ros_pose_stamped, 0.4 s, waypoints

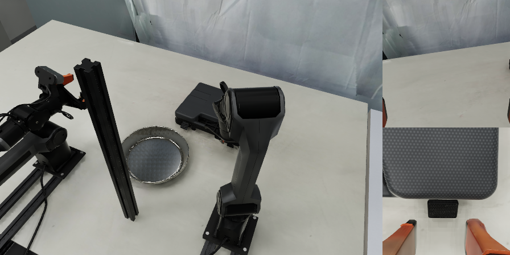R 263 -199 51, 29 -4 -96, -7 -100 2, 39. L 164 276 209, 97 -15 -18, -16 -98 -7, 100. Camera -360 -310 797, 62 25 -74, 39 -92 2
right_pose: {position: {x: 0.2633, y: -0.1995, z: 0.0511}, orientation: {x: 0.988, y: -0.033, z: 0.147, w: 0.017}}
right_gripper: {position: 0.0389}
left_pose: {position: {x: 0.1641, y: 0.2763, z: 0.2091}, orientation: {x: 0.764, y: -0.085, z: 0.639, w: 0.025}}
left_gripper: {position: 0.0998}

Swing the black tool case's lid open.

right_pose: {position: {x: 0.2728, y: -0.2017, z: 0.0202}, orientation: {x: 0.988, y: -0.035, z: 0.149, w: 0.013}}
right_gripper: {position: 0.0375}
